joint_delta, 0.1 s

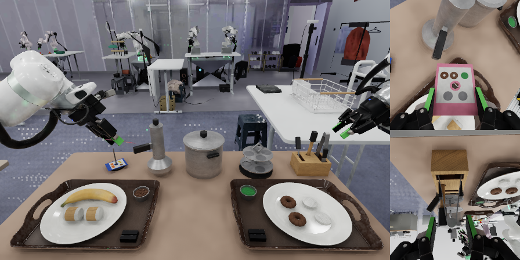R joints -19 41 -16 -61 48 74 60, 654 -564 182, 0 68 -74, -100 2 1, 52. L joints -14 -11 11 -127 -37 121 55, 527 272 210, 15 -54 -83, -64 -69 33, 64. Camera -102 -24 555, 90 3 -43, 3 -100 -2

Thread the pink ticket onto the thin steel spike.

L518527557493424524686460
